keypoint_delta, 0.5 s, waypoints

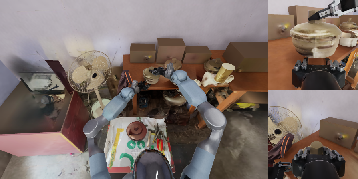R 139 709 889, -57 36 73, 78 -3 62, 41. L 122 833 849, 62 32 72, 76 -1 -65, 49. Camera 1379, -1 74 68, 100 1 0

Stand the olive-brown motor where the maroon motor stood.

R501508511528503520465507470 L505482515498490507504489501
